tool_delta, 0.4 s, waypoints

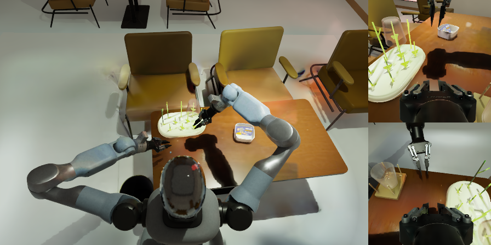R 77 1035 677, -59 79 -17, -27 0 96, 20. L -71 1112 602, 70 61 38, 48 0 -88, 22. Camera 1234, 1 83 56, 100 -1 0

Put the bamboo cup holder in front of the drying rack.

R517406543511492485502 L439577403457500532501
